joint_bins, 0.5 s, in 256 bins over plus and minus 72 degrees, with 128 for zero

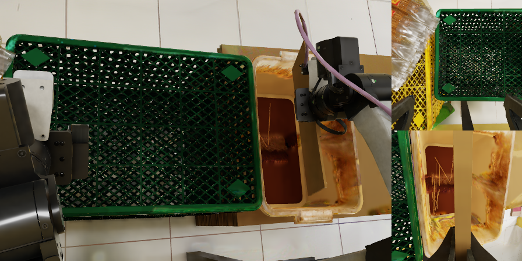R joints 2 102 86 -64 20 0, 369 -275 172, 17 -34 -92, -3 -94 34, 6. L joints 12 74 91 -79 6 11, 276 269 322, 47 0 -88, -2 -100 0, 90. Camera 160 211 862, 22 -29 -93, -7 -96 29

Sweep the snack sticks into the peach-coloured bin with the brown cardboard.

121 125 125 133 93 128 0 128 128 128 128 128 128 255
